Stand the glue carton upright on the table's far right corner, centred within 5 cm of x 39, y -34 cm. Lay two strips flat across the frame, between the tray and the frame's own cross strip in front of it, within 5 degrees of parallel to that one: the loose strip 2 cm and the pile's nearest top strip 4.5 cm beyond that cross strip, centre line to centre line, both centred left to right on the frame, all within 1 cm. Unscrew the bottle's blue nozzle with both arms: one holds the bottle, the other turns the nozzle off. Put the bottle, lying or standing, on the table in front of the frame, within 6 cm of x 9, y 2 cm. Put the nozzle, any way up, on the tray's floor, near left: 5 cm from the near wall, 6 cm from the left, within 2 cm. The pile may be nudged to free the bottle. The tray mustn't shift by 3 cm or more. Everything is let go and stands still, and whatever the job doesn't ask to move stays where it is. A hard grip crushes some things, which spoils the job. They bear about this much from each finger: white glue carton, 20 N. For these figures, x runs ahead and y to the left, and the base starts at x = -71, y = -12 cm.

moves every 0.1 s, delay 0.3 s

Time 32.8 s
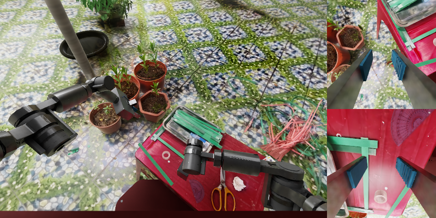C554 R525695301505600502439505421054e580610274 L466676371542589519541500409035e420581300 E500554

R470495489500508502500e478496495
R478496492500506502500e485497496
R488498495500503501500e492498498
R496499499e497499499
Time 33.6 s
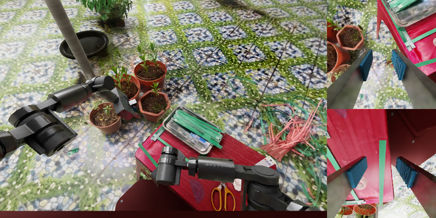C554 R506693294500600501425501434054e565608271 L466676371542589519541500409035e420581300 E500554

R499502500500500500495
R499504500500500500495
R499504500500500500490
R499504500500500500490
R499504500500500500490e500496505
R499504501500500500490e500496506
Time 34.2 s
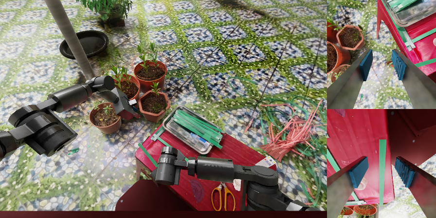C554 R506694294500600501424501435045e564607271 L466676371542589519541500409035e420581300 E500554

R499503501500500500492
R499504500500501500495
R499504500
R499503501
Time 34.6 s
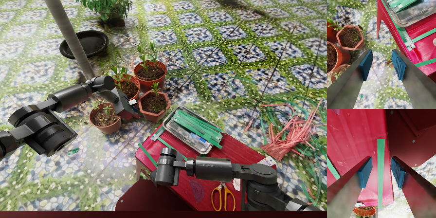C554 R505696294500600500424500435032e564606272 L466676371542589519541500409035e420581300 E500554

R500503500e500497505
R500504500e501496505
R500504501
R500504501
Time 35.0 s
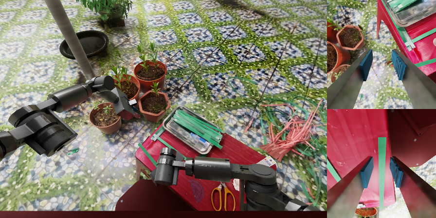C554 R505698293500600500424500435030e563606272 L466676371542589519541500409035e420581300 E500554

R500504500
R499504500
R499504500
R500504499
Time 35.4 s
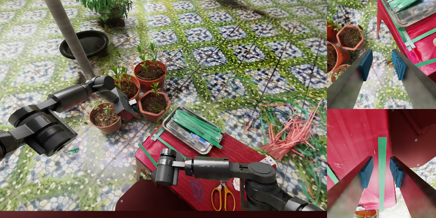C554 R505699294500600501424501435030e563605273 L466676371542589519541500409035e420581300 E500554

R500504499e500497504
R500504500e499496505
R500504501
R499503500
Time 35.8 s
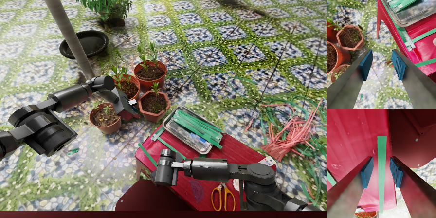C554 R505701293500600500424500435030e562605272 L466676371542589519541500409035e420581300 E500554

R500503500
R500504500
R500503500
R500502500
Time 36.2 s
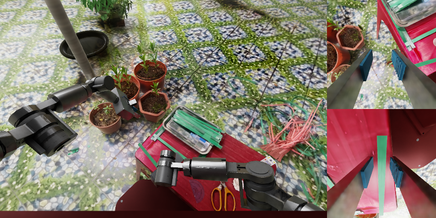C554 R505702294500600501424501435030e561605273 L466676371542589519541500409035e420581300 E500554

R500504499
R500503499
R500500500
hold
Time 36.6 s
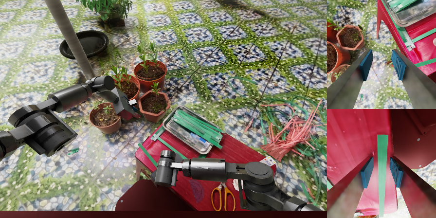C554 R505704294500600501424501435030e561605272 L466676371542589519541500409035e420581300 E500554

R501500500
R501499500
hold
R500500500500500500495
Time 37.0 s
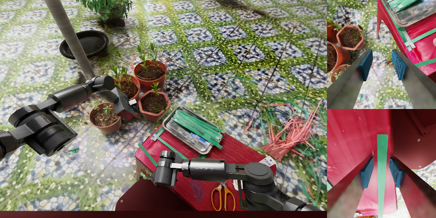C554 R505704294500600501424501435030e561605272 L466676371542589519541500409035e420581300 E500554

R500500500500500500495
R500500500500500500490
R500500500500500500490
R500500500500500500490
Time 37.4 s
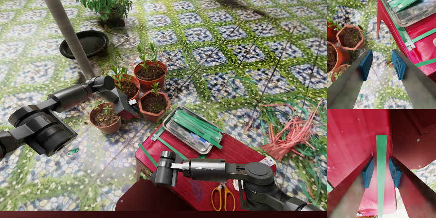C554 R505704294500600501424500435024e561605272 L466676371542589519541500409035e420581300 E500554

R500500500500500500491
R500500500500500500493
R500500500500500500495
R500500500500500500495
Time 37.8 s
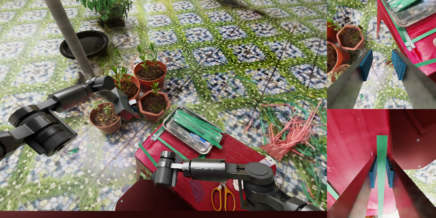C554 R505704294500600501424500435015e561605272 L466676371542589519541500409035e420581300 E500554

R500478500500500500505
R500455500
R501464502
R501480502
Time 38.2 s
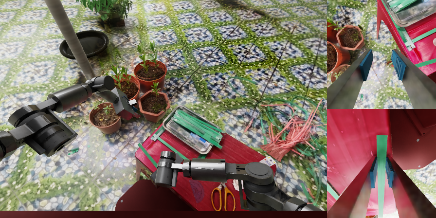C554 R504700293500600500424500435015e562604274 L466676371542589519541500409035e420581300 E500554

R500491501
R500498501
hold
hold
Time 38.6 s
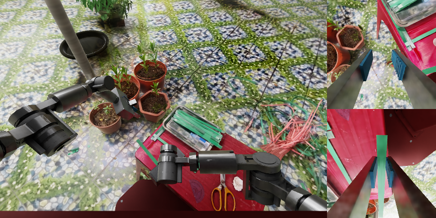C554 R504689294499600500424500435015e566602278 L466676371542589519541500409035e420581300 E500554

hold
R504501503500499500500e502501500
R514504512500497500500e510503502
R527508523499495500500e520505503
R538511531499494500500e527507503
R546511534500494500500e533507502
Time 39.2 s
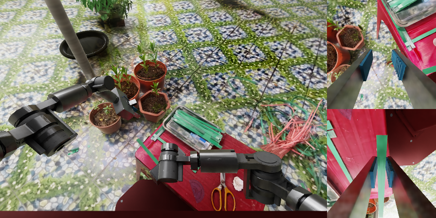C554 R507689296500600501426500433015e569603279 L466676371542589519541500409035e420581300 E500554

R550510533500494500500e535507501
R549509530500494500500e532506500
R541507523500495500500e526504499
R526504513e516502499
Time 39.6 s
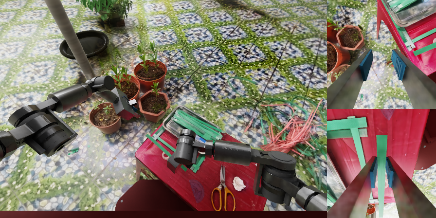C554 R526693311500600500434500425015e580605280 L466676371542589519541500409035e420581300 E500554

R510502505e507501499
hold
hold
hold
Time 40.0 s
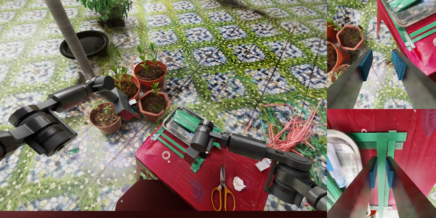C554 R539696317500600500437500423015e588606280 L466676371542589519541500409035e420581300 E500554

hold
R500502499
R500503500
R500504500
R499504500
R499504499
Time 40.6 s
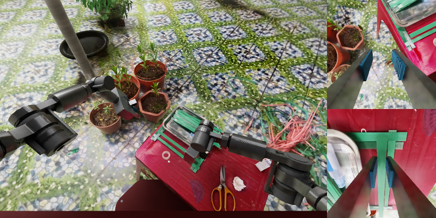C554 R538696317500600500437500423015e588606280 L466676371542589519541500409035e420581300 E500554

R500504499
R500504500
R500504500
R500504500
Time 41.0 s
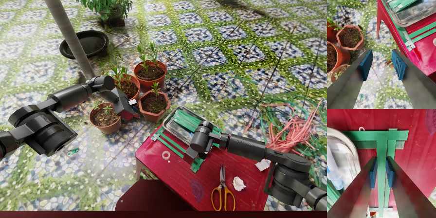C554 R538698317500600500437500423015e587607279 L466676371542589519541500409035e420581300 E500554

R499504500
R499504499
R500504499
R500504500
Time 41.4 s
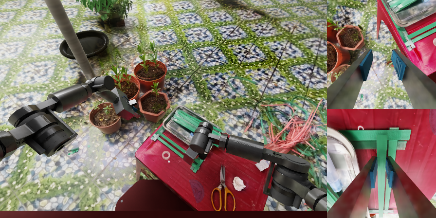C554 R538699317500600500437500423015e587607279 L466676371542589519541500409035e420581300 E500554

R500504500
R500504500
R500503500
R500503499
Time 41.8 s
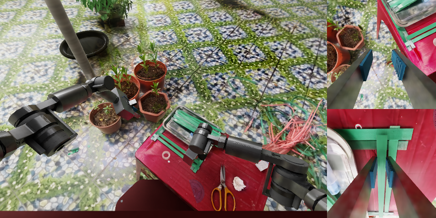C554 R538701317500600500437500423015e586607278 L466676371542589519541500409035e420581300 E500554

R500502500
hold
hold
hold
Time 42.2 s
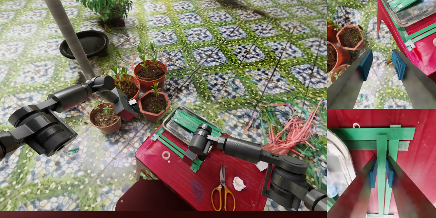C554 R538702317500600500437500423015e586608278 L466676371542589519541500409035e420581300 E500554

R500500500500500500514
R500500500500500500509
hold
hold
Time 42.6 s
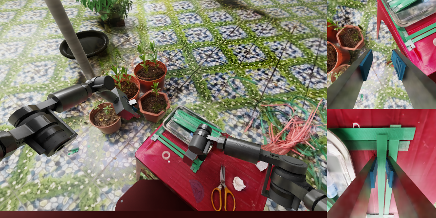C554 R538702317500600500437500423024e585608278 L466676371542589519541500409035e420581300 E500554

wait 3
R500486500
R500472500
R500472500
R501477501
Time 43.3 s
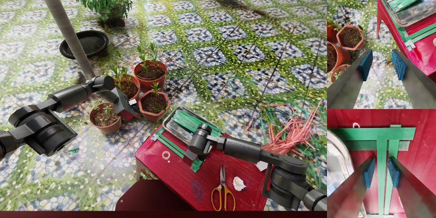C554 R537700316500600499437499422025e587607279 L466676371542589519541500409035e420581300 E500554

R501488501
R501497500
hold
hold
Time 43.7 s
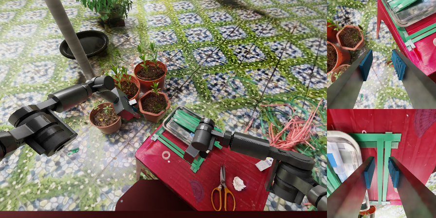C554 R537690317499600500437500422025e590606281 L466676371542589519541500409035e420581300 E500554

hold
R507502503e506501499
R527505511500499502500e521503496
R552508518500499503500e539504492
R569507522502500503500e549502488
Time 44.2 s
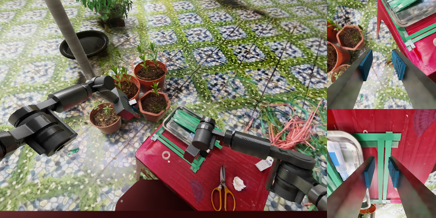C554 R539690317500600500437500422025e594606280 L466676371542589519541500409035e420581300 E500554

R575504523503500503500e550500485
R568501518503500502500e541498485
R545499511503500500500e526498489
R518500504e510499496
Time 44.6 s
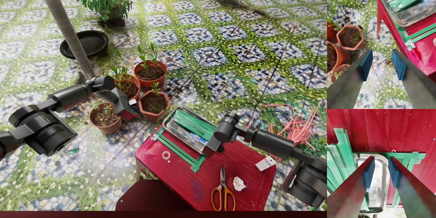C554 R565693326495600502439499421025e607606277 L466676371542589519541500409035e420581300 E500554

R503500501
hold
hold
hold
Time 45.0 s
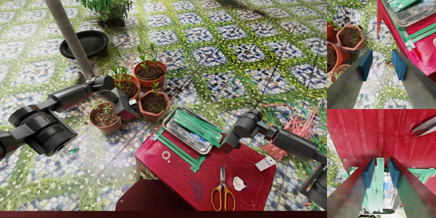C554 R577693329495600505439501421025e616606273 L466676371542589519541500409035e420581300 E500554

R500502500499500501500
R500503500
R501504500
R501504501499499501500
R501504501
R501503501
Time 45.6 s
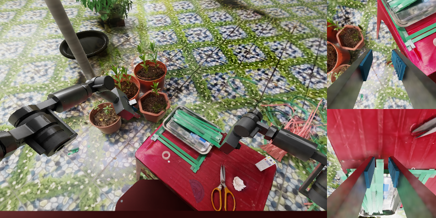C554 R577694329494600504439499421025e616606273 L466676371542589519541500409035e420581300 E500554

R501503501499500501500
R501503500
R500503500
R500504500
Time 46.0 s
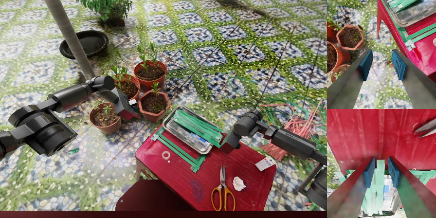C554 R578696329493600502440497420025e616606274 L466676371542589519541500409035e420581300 E500554

R499504500
R499504501
R500504500
R500503500
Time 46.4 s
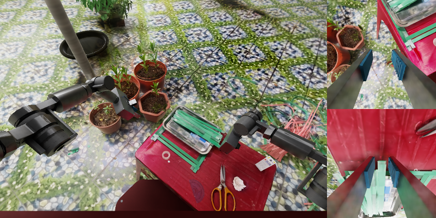C554 R578696330492600502439497421025e615606274 L466676371542589519541500409035e420581300 E500554

hold
hold
hold
hold
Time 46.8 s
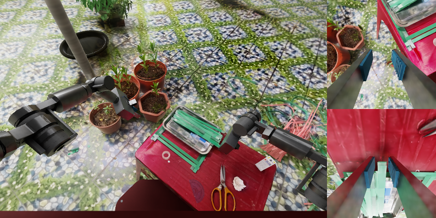C554 R578698330492600502439497421025e614606274 L466676371542589519541500409035e420581300 E500554

R500500500499500500495
R500500500499500500495
R500500500500500500491
R500500500500500500491
R500500500500500500493
R500500500500500500494
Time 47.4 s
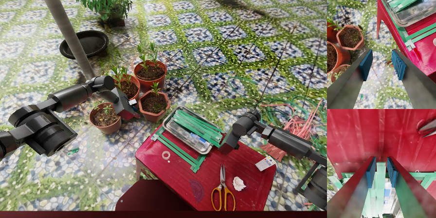C554 R577698329492600502440496420016e614606274 L466676371542589519541500409035e420581300 E500554

R500500500500500500494
R500500500500500500495
R500500500500500500495
R500478500503500500506
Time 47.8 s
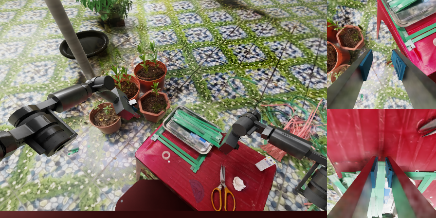C554 R577698330492600502440496420014e614606274 L466676371542589519541500409035e420581300 E500554

R500456501506500501500
R502473501504500501500
R502495500
hold
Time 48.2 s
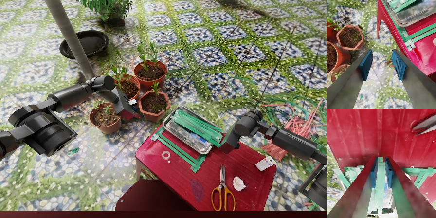C554 R577689329491599506440499420014e617605273 L466676371542589519541500409035e420581300 E500554

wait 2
R486507488499499499500e492508496
R454520463e474524485
R431523446500501500500e463534474
R442514455e468526476
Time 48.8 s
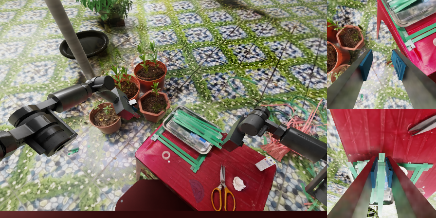C554 R576688328492599507440500420014e617607270 L466676371542589519541500409035e420581300 E500554

R475505481e485511489
R495501497
hold
hold
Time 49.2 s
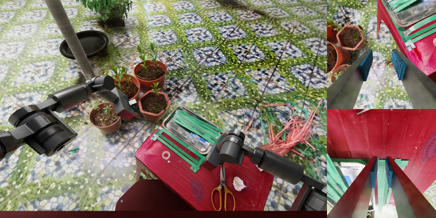C554 R553694311491599506440500420014e608615264 L466676371542589519541500409035e420581300 E500554

hold
R501501500
R500503500
R500504500
R500504500
R500504500
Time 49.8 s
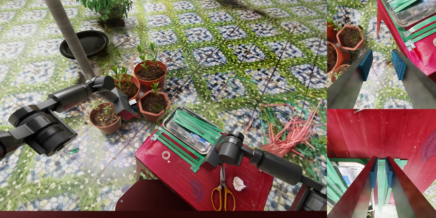C554 R554695311492599506439500421014e607616263 L466676371542589519541500409035e420581300 E500554

R500504500500501500500
R500504500
R500504500
R500504500
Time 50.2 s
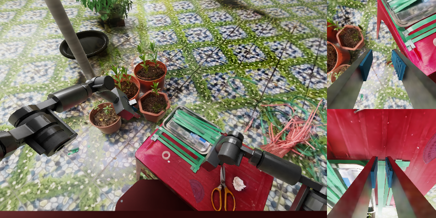C554 R554696312492599506439500421014e607616263 L466676371542589519541500409035e420581300 E500554

R501504500
R500504500
R500504501
R500505500
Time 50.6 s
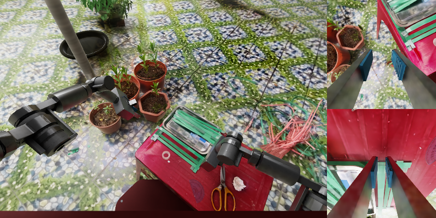C554 R554698312492599506438500422014e607616263 L466676371542589519541500409035e420581300 E500554

R500504500
R500504500
R500504500500501500500
R500504500
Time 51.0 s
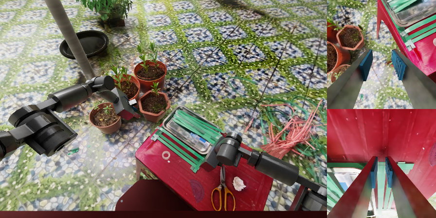C554 R554699312492599506438500422014e606616263 L466676371542589519541500409035e420581300 E500554

R500504500
R500504500
R500503500
R500503500
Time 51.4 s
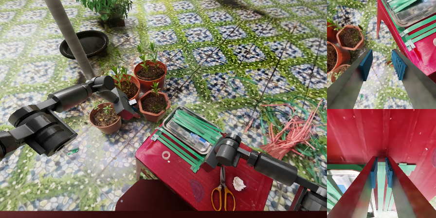C554 R554701312492599507438500422014e606616262 L466676371542589519541500409035e420581300 E500554

R500504500
R500503500
hold
hold
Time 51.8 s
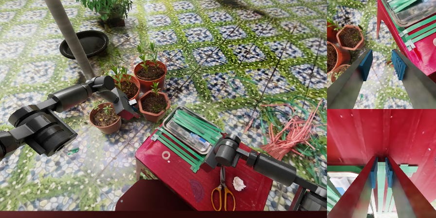C554 R554702312492599507437500422014e605617262 L466676371542589519541500409035e420581300 E500554

hold
hold
R500501500500500500514
R500501500500500500511
hold
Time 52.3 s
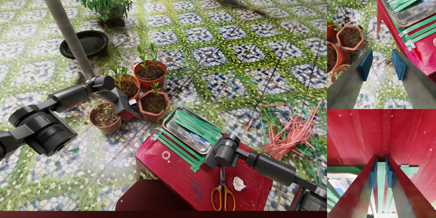C554 R554703312492599507437500422014e605617262 L466676371542589519541500409035e420581300 E500554

hold
hold
hold
R500486499
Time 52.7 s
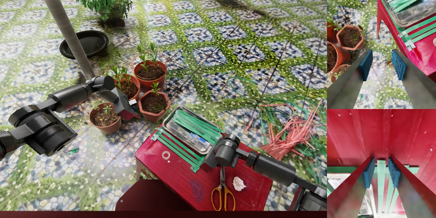C554 R554703312492599507437500422025e606616262 L466676371542589519541500409035e420581300 E500554

R500471499
R501472500500500500495
R502477501500500500495
R501488500500501500491
R500498500500501500491
R500500500500500500492
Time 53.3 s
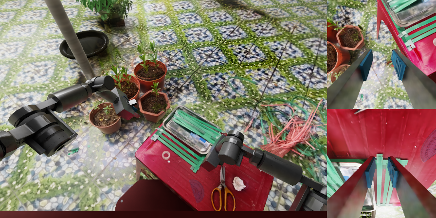C554 R554692311492599506438500421022e607616263 L466676371542589519541500409035e420581300 E500554

R500500500500500500493
hold
hold
hold
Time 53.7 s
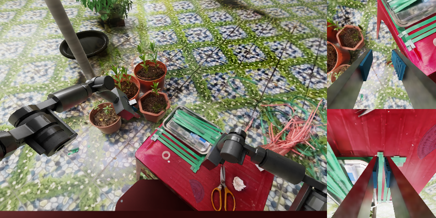C554 R554691312491599507437500422007e608615264 L466676371542589519541500409035e420581300 E500554

hold
R499502505500499501500e500499502
R498505520501498503500e498496508
R496508536503498505500e495493515
R497507548504498507500e493490519
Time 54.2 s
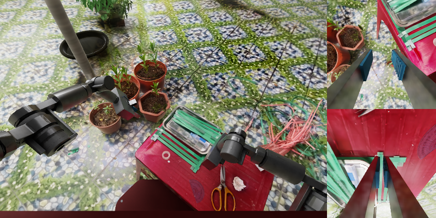C554 R554691312491599506438499422006e607615265 L466676371542589519541500409035e420581300 E500554

R499504552506499507500e493489519
R502501547506501506500e494490516
R502499531504500504500e496493511
R501499511e498497504
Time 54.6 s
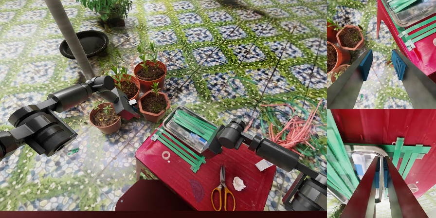C554 R554694331482598512440499420006e606612270 L466676371542589519541500409035e420581300 E500554

hold
hold
hold
hold
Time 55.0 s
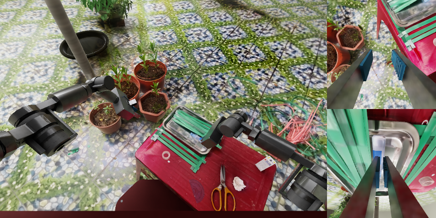C554 R554694339479596516440500420006e605610274 L466676371542589519541500409035e420581300 E500554

R501501499
R502502499
R503502499
R503502498
R504502498
R504502498
R503503498
R503502498
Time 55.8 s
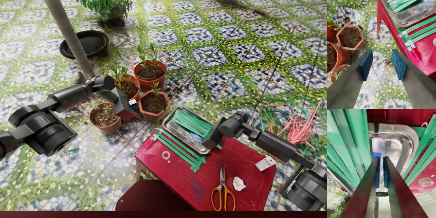C554 R555695338479596515440500420006e605610273 L466676371542589519541500409035e420581300 E500554

R502503499
R501504499
R501504499
R501504499
